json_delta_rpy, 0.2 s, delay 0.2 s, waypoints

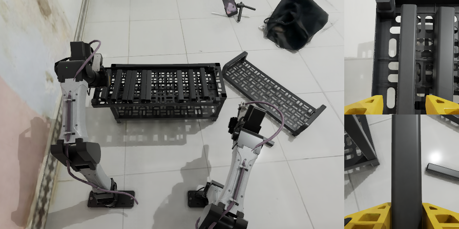R 264 -329 228, 64 -21 -74, -27 -96 4, 22. L 418 256 312, 55 4 -83, 6 -100 -1, 35. Camera -117 -35 940, 51 -1 -86, 0 -100 2

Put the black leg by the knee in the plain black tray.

{"right": {"position": {"x": 30.1, "y": 34.9, "z": 55.0}, "rotation": {"roll": 0.7, "pitch": -2.4, "yaw": 0.0}, "grip": 0.20}, "left": {"position": {"x": -3.9, "y": 44.0, "z": -18.0}, "rotation": {"roll": -1.2, "pitch": 2.4, "yaw": -1.8}, "grip": 0.36}}
